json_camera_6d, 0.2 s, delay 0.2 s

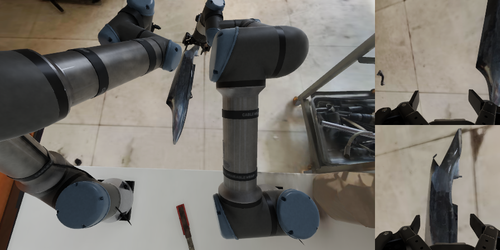R 33 -411 1038, -27 27 93, 95 22 21, 88. L -223 -266 801, -31 25 92, 94 24 25, 87. Camera 1019, 0 -31 -95
{"right": {"position": [0.033, -0.411, 1.038], "rotation": [0.148, -0.939, 0.311, 0.953, 0.220, 0.210], "gripper": 0.088}, "left": {"position": [-0.223, -0.266, 0.801], "rotation": [0.160, -0.937, 0.310, 0.938, 0.242, 0.246], "gripper": 0.087}}

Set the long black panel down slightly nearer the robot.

{"right": {"position": [0.020, -0.427, 1.105], "rotation": [0.148, -0.937, 0.315, 0.941, 0.232, 0.247], "gripper": 0.087}, "left": {"position": [-0.223, -0.266, 0.801], "rotation": [0.159, -0.937, 0.311, 0.938, 0.241, 0.248], "gripper": 0.087}}
